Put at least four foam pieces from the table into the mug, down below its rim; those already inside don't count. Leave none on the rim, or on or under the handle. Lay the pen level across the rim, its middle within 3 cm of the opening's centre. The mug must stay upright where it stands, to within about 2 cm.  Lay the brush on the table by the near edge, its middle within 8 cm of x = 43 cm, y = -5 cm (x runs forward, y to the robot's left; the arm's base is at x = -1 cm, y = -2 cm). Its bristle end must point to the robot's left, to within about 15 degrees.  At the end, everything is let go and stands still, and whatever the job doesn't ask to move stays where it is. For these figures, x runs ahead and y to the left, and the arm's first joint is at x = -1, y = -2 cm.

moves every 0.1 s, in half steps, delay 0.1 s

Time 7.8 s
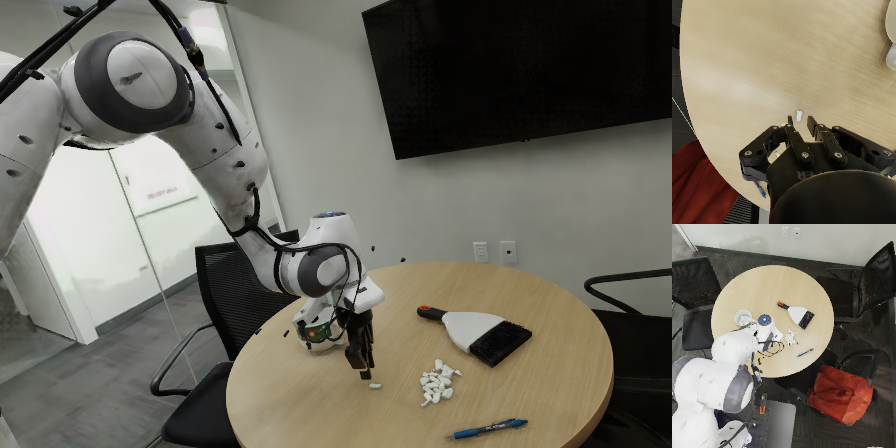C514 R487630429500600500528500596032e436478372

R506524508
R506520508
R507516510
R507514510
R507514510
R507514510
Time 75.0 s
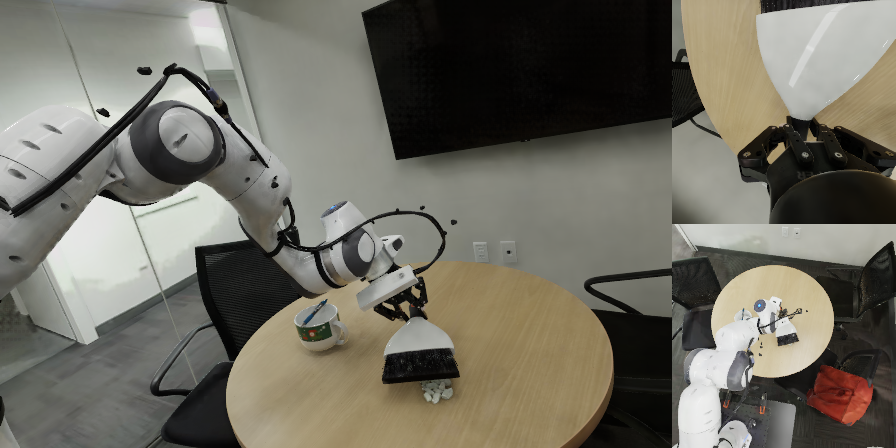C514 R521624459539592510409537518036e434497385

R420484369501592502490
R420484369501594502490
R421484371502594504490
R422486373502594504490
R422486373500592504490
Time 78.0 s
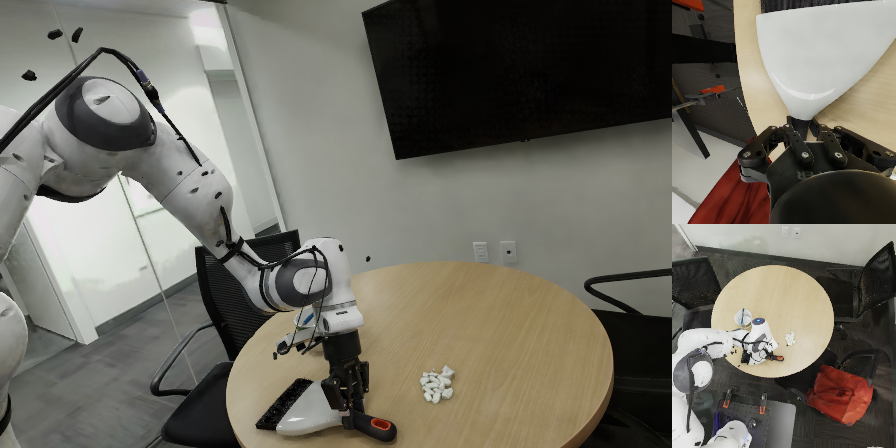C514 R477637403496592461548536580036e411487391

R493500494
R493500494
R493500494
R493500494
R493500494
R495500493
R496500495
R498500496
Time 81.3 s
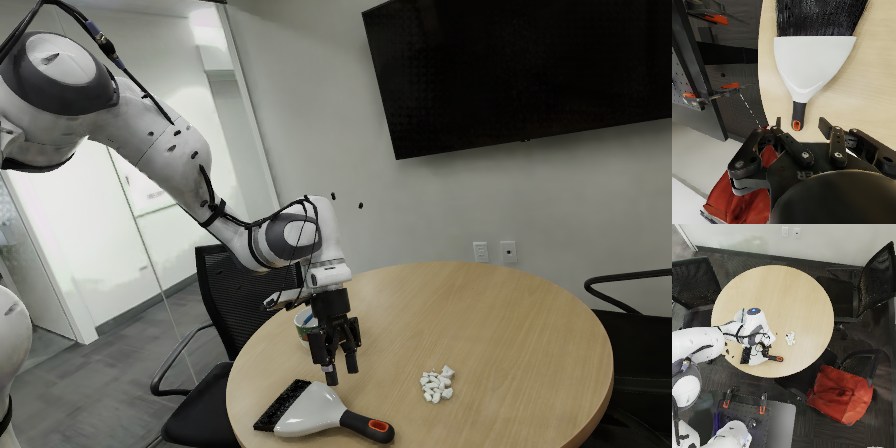C514 R476616407497592461547536580069e406474383

hold
hold
hold
hold
hold
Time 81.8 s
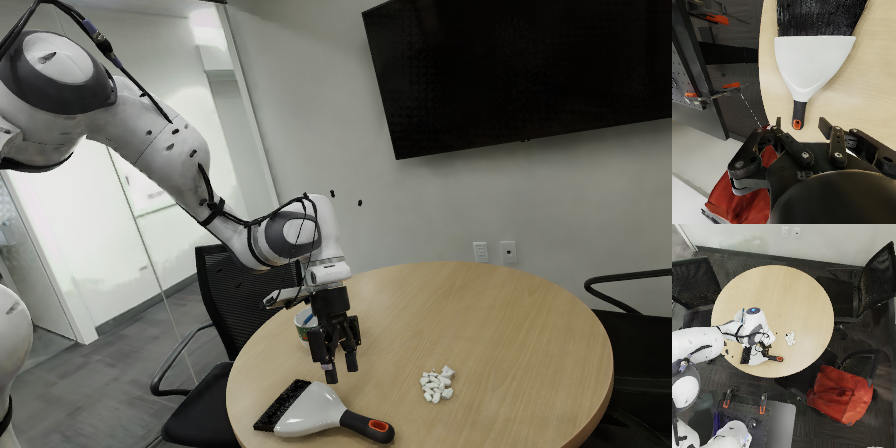C514 R476615407497592460547536580069e406474383

hold
hold
hold
hold
hold
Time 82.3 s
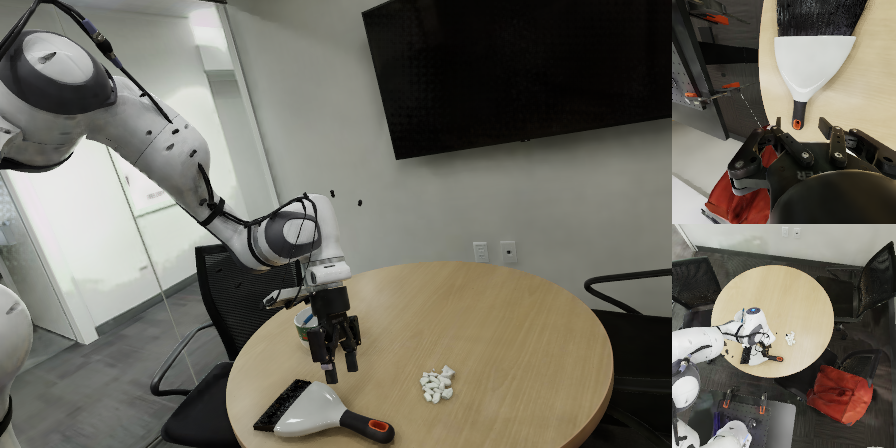C514 R476615407497592460547536580069e406474383

hold
hold
hold
hold
hold
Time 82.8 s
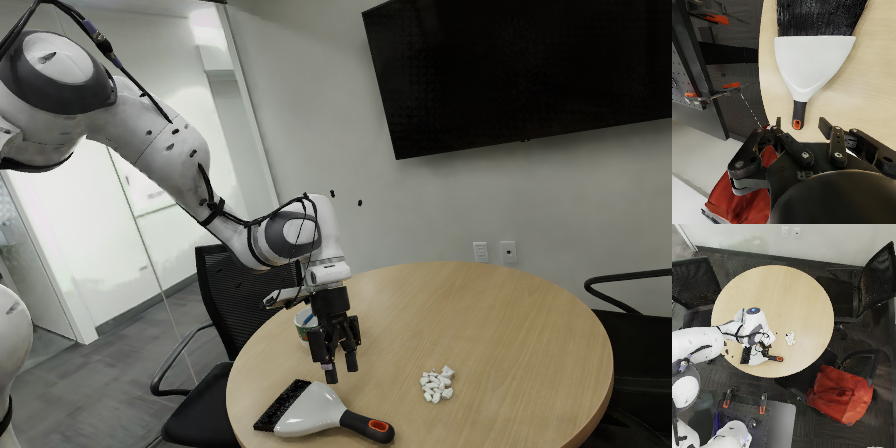C514 R476615407497592460547536580069e406474383

hold
hold
hold
hold
hold
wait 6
done
